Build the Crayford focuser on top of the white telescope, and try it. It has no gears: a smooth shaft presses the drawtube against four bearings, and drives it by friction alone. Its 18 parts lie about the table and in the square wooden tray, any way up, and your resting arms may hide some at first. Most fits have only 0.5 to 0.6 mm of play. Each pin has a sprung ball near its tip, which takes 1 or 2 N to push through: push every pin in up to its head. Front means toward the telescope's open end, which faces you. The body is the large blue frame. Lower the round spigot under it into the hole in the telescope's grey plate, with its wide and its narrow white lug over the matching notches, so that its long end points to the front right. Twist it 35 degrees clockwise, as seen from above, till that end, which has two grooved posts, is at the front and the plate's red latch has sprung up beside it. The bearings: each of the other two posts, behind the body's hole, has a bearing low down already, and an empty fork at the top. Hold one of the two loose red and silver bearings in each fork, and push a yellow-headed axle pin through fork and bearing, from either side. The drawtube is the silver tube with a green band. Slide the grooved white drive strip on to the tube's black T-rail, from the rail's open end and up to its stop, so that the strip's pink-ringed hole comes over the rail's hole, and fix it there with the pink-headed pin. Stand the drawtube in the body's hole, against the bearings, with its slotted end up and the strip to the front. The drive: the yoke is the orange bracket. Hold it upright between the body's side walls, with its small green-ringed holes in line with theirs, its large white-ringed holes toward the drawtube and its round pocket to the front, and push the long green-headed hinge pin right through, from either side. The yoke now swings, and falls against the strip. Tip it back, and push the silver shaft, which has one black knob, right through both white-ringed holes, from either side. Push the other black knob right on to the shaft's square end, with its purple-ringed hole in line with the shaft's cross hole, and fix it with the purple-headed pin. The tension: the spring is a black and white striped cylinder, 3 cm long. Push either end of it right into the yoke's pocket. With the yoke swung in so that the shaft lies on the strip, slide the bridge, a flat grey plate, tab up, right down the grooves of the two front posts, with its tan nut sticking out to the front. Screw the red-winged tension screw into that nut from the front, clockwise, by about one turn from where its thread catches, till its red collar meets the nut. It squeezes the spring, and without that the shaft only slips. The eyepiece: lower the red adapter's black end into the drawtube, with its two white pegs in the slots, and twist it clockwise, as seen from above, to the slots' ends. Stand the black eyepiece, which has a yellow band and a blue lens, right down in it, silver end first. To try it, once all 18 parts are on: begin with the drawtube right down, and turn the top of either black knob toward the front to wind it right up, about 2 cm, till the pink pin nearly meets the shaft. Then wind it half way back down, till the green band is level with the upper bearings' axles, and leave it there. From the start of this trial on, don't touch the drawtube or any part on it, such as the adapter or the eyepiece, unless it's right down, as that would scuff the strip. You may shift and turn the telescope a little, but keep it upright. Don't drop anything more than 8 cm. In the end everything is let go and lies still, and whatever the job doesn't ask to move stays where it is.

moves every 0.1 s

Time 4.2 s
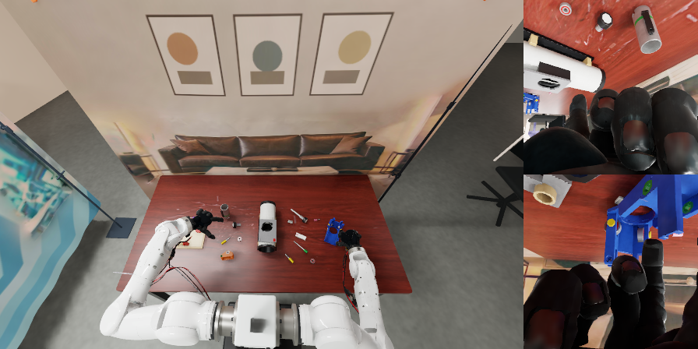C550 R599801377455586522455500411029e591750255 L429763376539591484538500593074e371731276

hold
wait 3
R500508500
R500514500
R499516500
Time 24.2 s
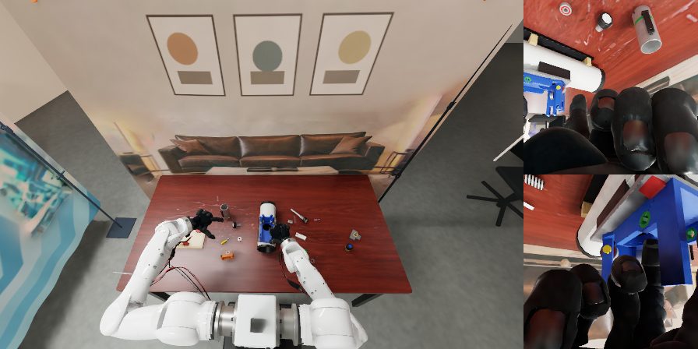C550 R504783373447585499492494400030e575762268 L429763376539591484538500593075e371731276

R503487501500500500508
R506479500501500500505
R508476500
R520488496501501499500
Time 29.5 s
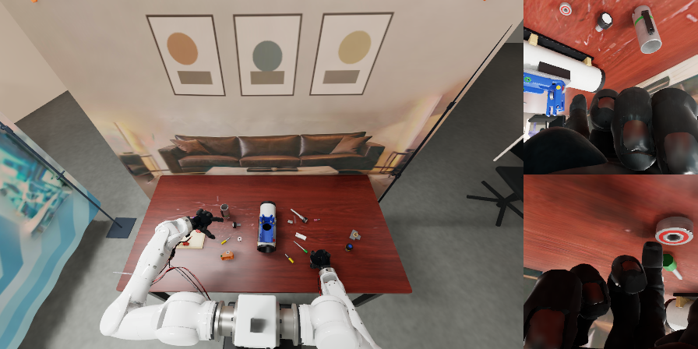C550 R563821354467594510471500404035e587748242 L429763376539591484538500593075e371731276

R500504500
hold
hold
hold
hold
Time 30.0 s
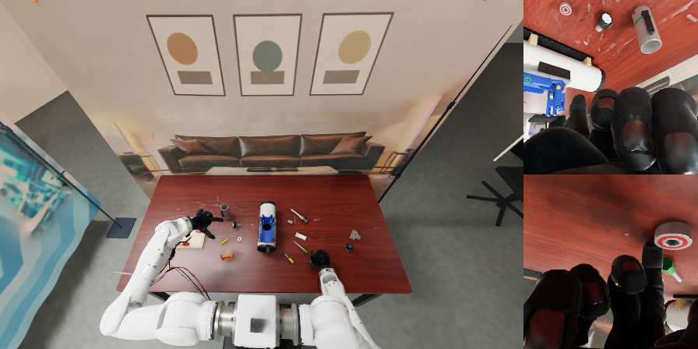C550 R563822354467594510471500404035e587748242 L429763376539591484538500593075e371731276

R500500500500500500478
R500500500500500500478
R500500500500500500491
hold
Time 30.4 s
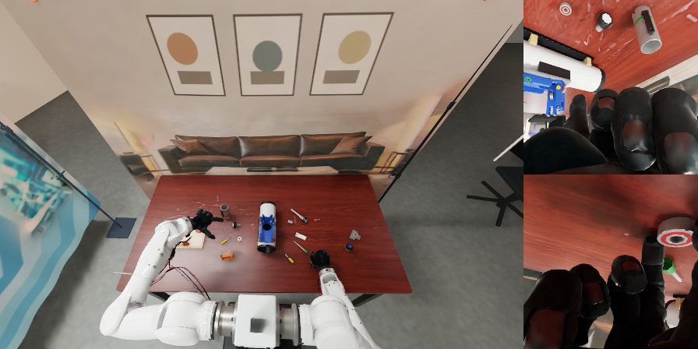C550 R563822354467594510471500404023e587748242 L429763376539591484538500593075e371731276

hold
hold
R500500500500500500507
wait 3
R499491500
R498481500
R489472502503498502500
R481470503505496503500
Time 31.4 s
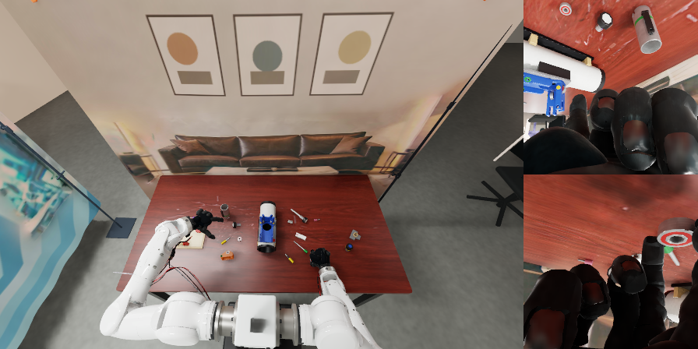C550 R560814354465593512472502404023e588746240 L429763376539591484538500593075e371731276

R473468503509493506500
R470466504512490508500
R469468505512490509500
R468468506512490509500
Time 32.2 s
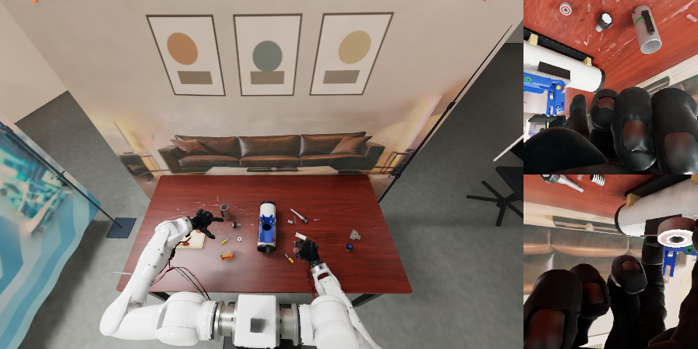C550 R535788359440575528496533406023e587748242 L429763376539591484538500593075e371731276

R468470507513490509500
R467470507513490509500
R467471507513490509500
R467470508513490509500
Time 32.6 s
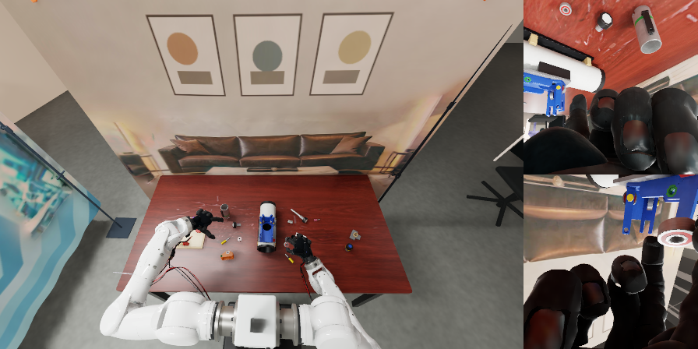C550 R522776362427561532504550414023e584753249 L429763376539591484538500593075e371731276

R467471508513490509500
R467471507513489509500
R468471507513489509500
R468471508513490509500
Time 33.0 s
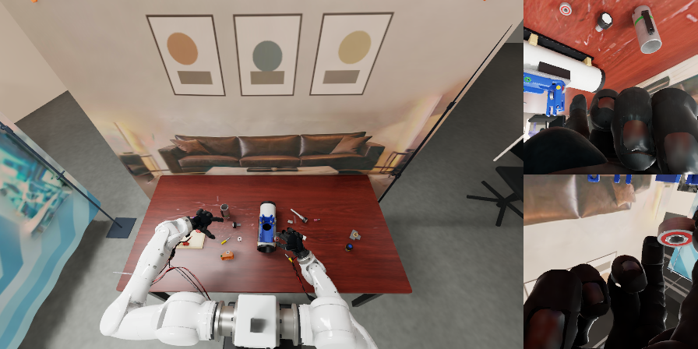C550 R509765365416545530509566426023e579759258 L429763376539591484538500593075e371731276

R468472508513490509500
R468472507513490508500
R471474507512490508500
R473476507512491508500
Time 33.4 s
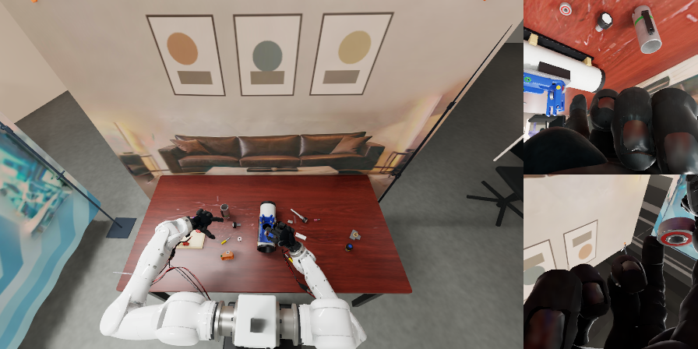C550 R497754367408530524511580441023e573763270 L429763376539591484538500593075e371731276

R479482506509493506500
R483485505507494505500
R491492503504497503500
R496497501
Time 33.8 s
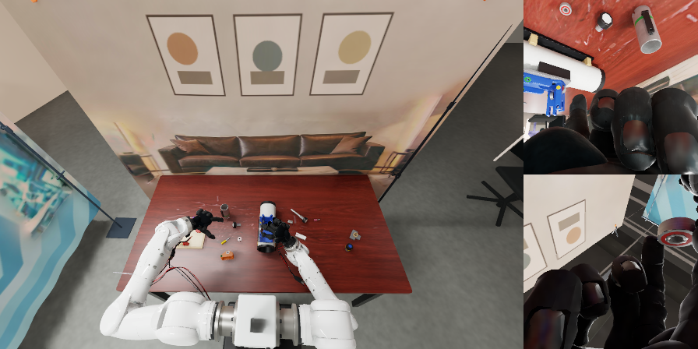C550 R491749369405523520510585448023e569764278 L429763376539591484538500593075e371731276

hold
hold
hold
L511495500498501498463
L521491500496502496463
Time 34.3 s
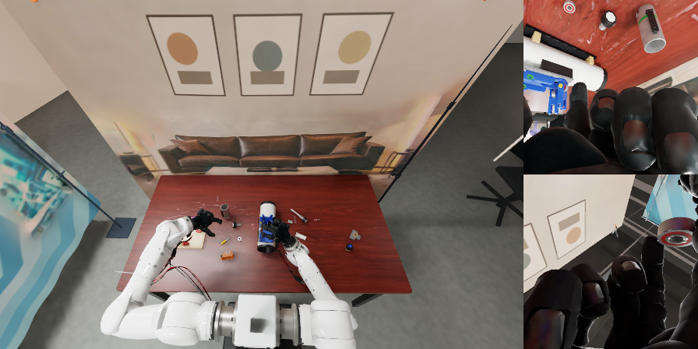C550 R491749369405523520510585448023e568764278 L432762376541589481538502592045e371731278

L530486501495503495485
L534483502495504494500
L529485502496503495500
L528485503496503495500
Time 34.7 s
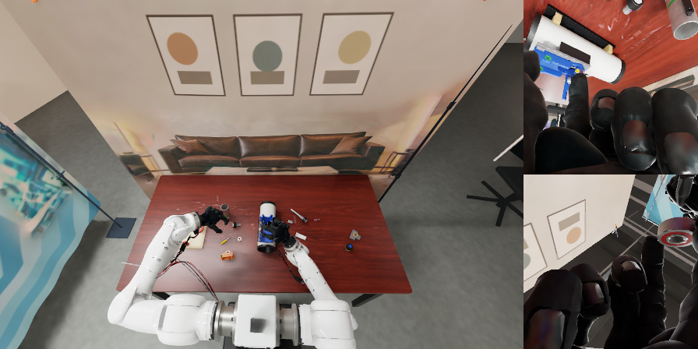C550 R491749369405523521510585448023e568764278 L443757375546584472542507590036e373733285

L532485502495503494500
L535484502496503494500
L536484502496503494500
L537484501495504493500
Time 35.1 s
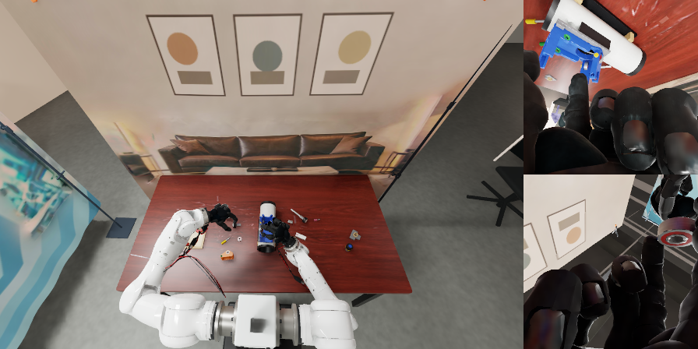C550 R491749369405523521510585448023e568764278 L456752375551578464546510588036e378737293

L536484501495504493500
L536484501495503493500
L537485500495503493500
L537486500495504494500
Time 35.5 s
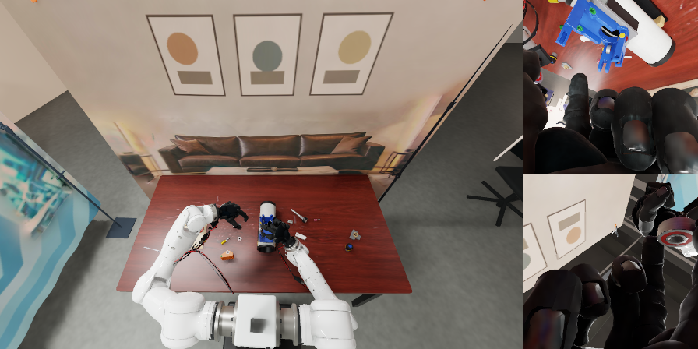C550 R491749369405523521510585448023e568764278 L470747375556570456551513585036e385741302

L534488499495503494500
L530490499496503495500
L525493499497503496500
L521494499498502497500
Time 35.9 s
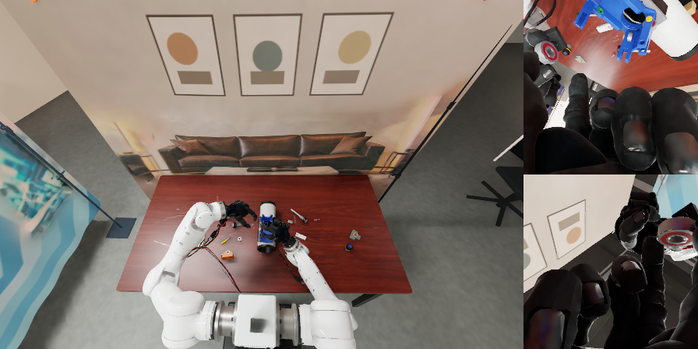C550 R491749369405523521510585448023e568764278 L480744374558564450555515583036e391743308

L514496499498501498500
L511499498
L510500498499501498500
L510500498
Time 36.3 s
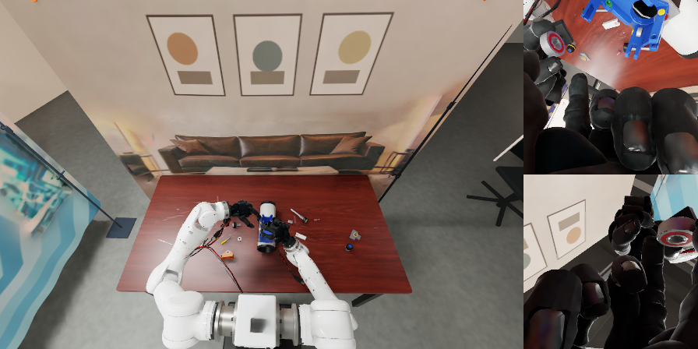C550 R491749369405523521510585448023e568764278 L484743373559562449556515582036e393744309

L509501498499501499500
L509502498498501499500
L509501498
L508500498
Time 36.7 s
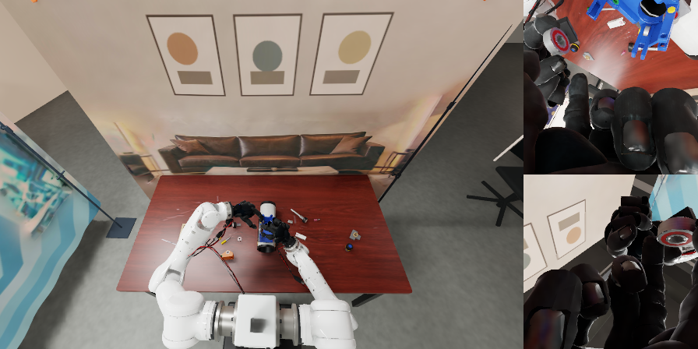C550 R491749369405523521510585448023e568764278 L487744373559561447556516581036e395745310

L505500499
L503499499
hold
hold
L504505496
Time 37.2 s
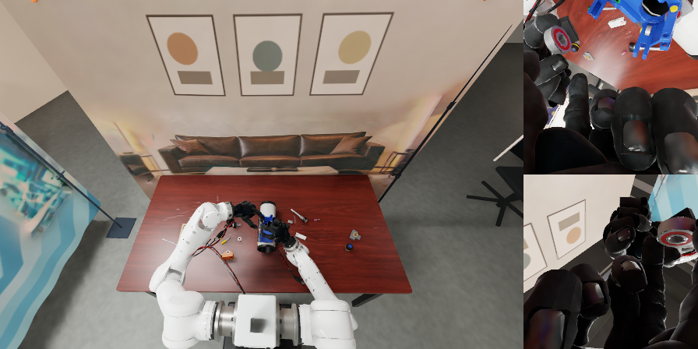C550 R491749369405523521510585448023e568764278 L488744373559561447556516581036e395745310

L507509494500501499500
L507512492499502499500
L505508494
L504507496
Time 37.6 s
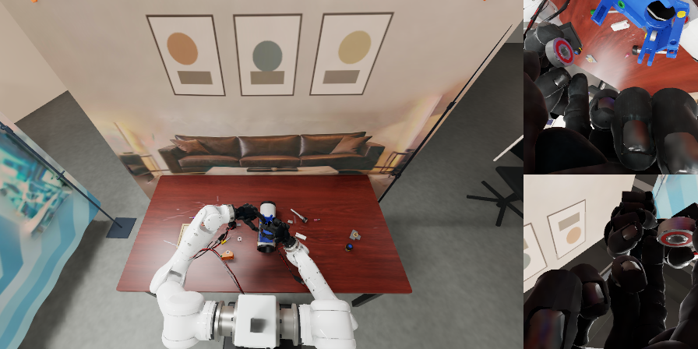C550 R491749369405523521510585448023e568764278 L490747371559560446558516580036e396747309

L504506496
L504507495
L504506496
L504507496
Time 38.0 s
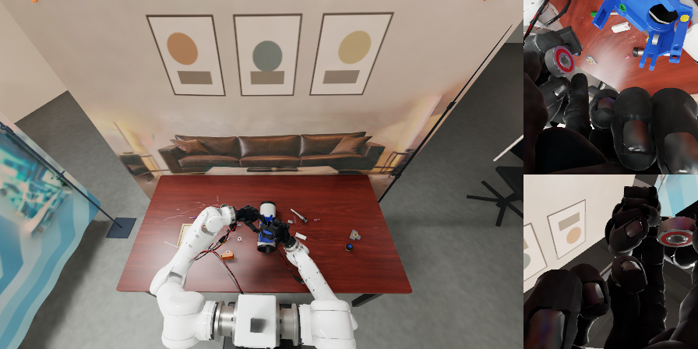C550 R491749369405523521510585448023e568764278 L491750369559560446558516580036e396747307

L503506496
L502504497
L501501498
hold
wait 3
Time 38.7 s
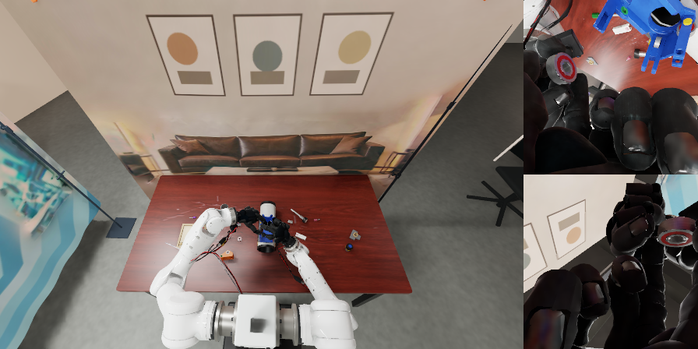C550 R491749369405523521510585448023e568764278 L491751369559560446558516580036e396748307

L501500500500501500478
L501500500500501500478
L500500500500500500490
hold
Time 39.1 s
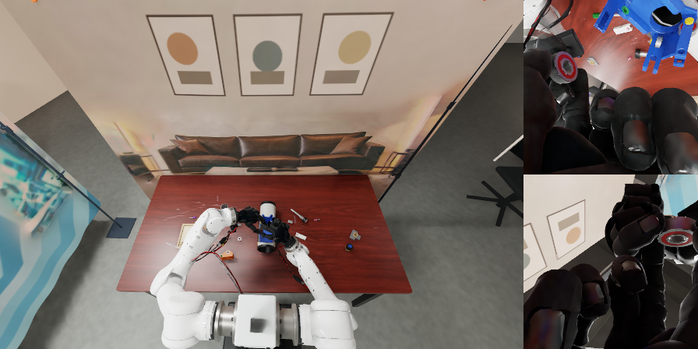C550 R491749369405523520510585448023e568764278 L492751368558560445558516580023e396748307

hold
hold
L500500500500500500506
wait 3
R500500501500500500521
R500500501500500500521
R500500500500500500511
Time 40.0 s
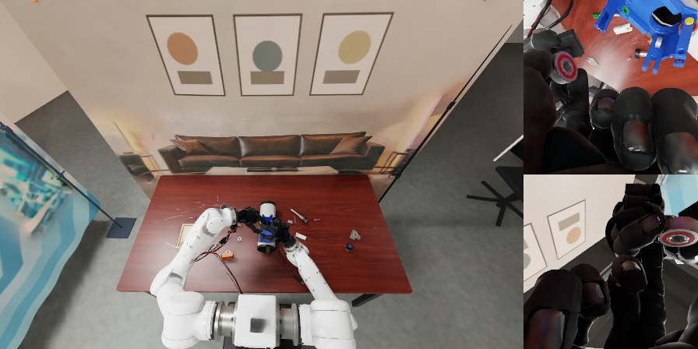C550 R491749369405523520510585448035e569764278 L492751368558560445558516580023e396748307

hold
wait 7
R505497497 L503500506503502500500
R511495493 L506501512507503500500
R520493490 L511500520511505500500
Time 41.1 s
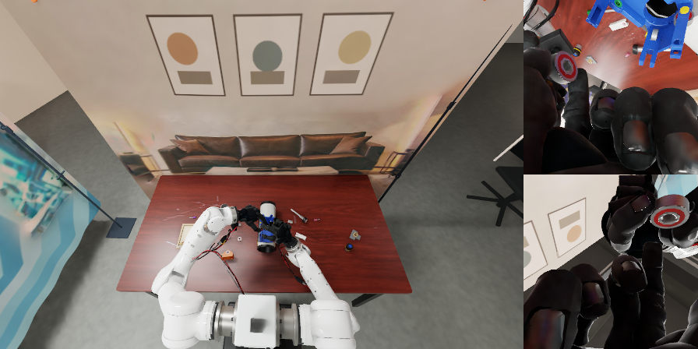C550 R494747367405523520509585448036e571763276 L493751372557564448561510579023e398748309

R525492488 L514500523513506500500
R531497493495501494500 L517499529514507499500
R533503498490503489500 L518500532516508499500
R536506501489504486500 L518501534516508499500
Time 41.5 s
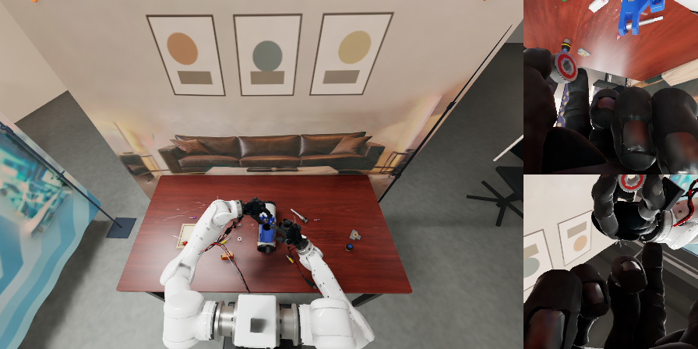C550 R506747365408534520516578440036e581758269 L499752383552574458568493573023e405747316

R536508501488503485500 L519501533516508500500
R536509503488503485500 L518502532515507500500
R535509503488504485500 L518503530515507499500
R534509504488504485500 L515507524512506499500
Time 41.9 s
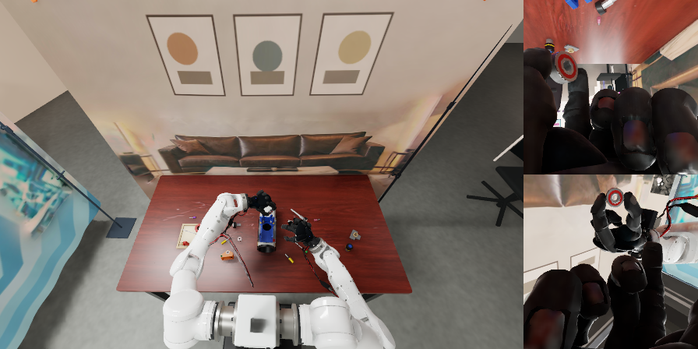C550 R520751367418555516526561426036e593749263 L504754396549582471575478562023e413745323

R534509504488504485500 L513511517508505499500
R533510505488504485500 L508507508504503500500
R533510505487504485500 L504502502e495491506
R533510506487504485500 L502498500e491490505
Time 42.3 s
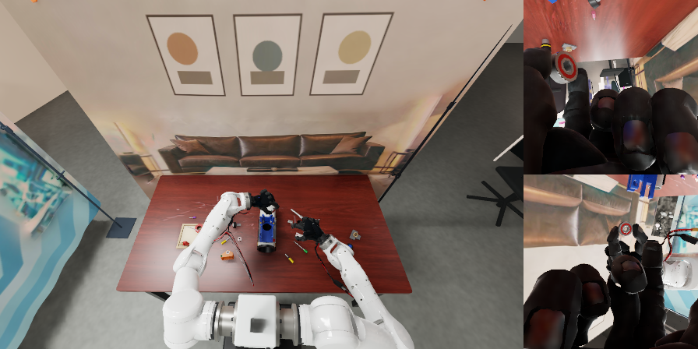C550 R534755368432573508532540414036e603738261 L508756398549583473577474558023e416743326

R532509506488504485500 L498501502
R530509506489503486500 L498500502
R527508505490503487500
R520506505493502491500
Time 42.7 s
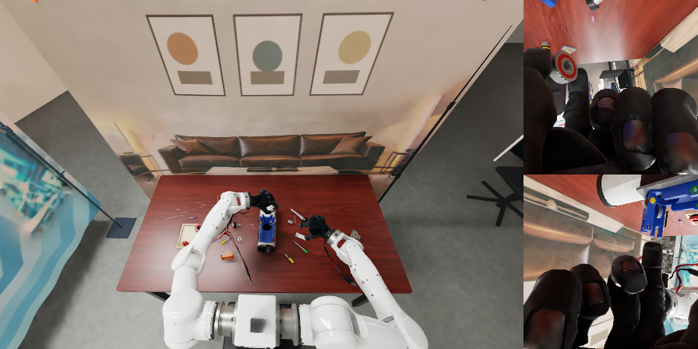C550 R545759370446584498533520408036e608729263 L507756399548584474577474558023e414742326

R516504505494502493500 Le493493503
R514504504494502493500 Le491492503
R513503503495502493500 L498502501
R511502503496501495500
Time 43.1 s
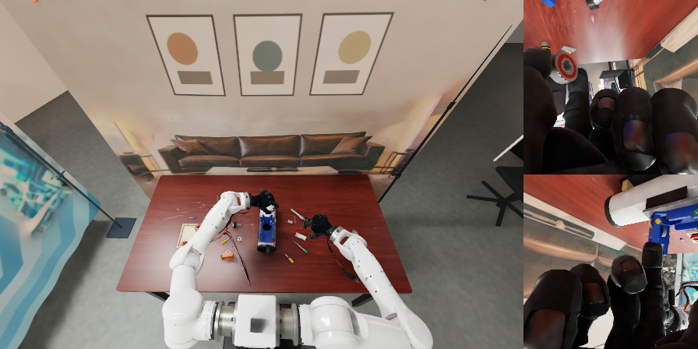C550 R550761371453588492532509406036e610725265 L507756399548584474577474558023e413740327

R508501503497501497500
R507502502498501497500
R507503501497501496500
R507503502497501496500 Le493493502
